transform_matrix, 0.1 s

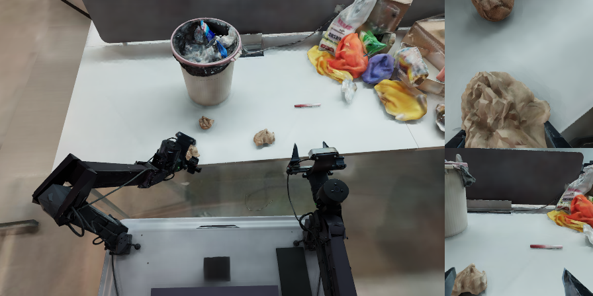R 249 -296 174, 100 5 0, 5 -100 0, 88. L 303 102 29, 64 -34 -69, -48 -88 -1, 54. Camera -139 -16 867, 49 -1 -87, -2 -100 0
right matrix: 0.002 0.051 0.999 0.249 0.000 -0.999 0.051 -0.296 1.000 0.000 -0.002 0.174; gripper: 0.088
left matrix: 0.606 -0.479 0.635 0.303 -0.335 -0.878 -0.342 0.102 0.722 -0.006 -0.692 0.029; gripper: 0.054

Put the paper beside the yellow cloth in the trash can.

left matrix: 0.534 -0.463 0.707 0.318 -0.279 -0.886 -0.369 0.098 0.798 0.000 -0.603 0.103; gripper: 0.047
